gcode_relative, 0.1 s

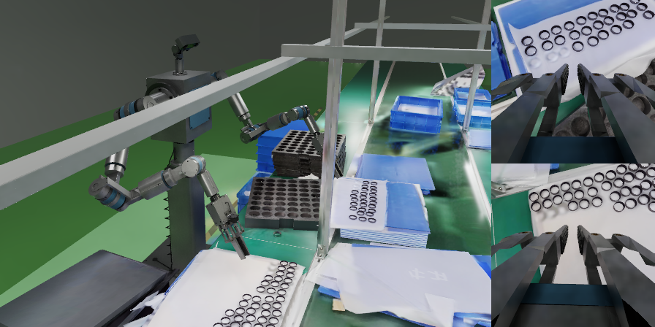R 483 -504 90, 51 -8 -86, -25 -97 -6, 17. L 703 245 139, 56 -22 -80, -39 -92 -3, 17. Camera 930 -1745 909, -31 89 -34, 94 33 0

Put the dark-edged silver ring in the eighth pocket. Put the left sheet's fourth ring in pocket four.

T1 G91 G1 X4.4 Y-25.2 Z-1.5 A-0.6 B-0.1 C-0.5 S18.6
T2 G91 G1 X11.6 Y-3.1 Z-0.7 A-0.6 B-0.3 C-0.7 S17.7
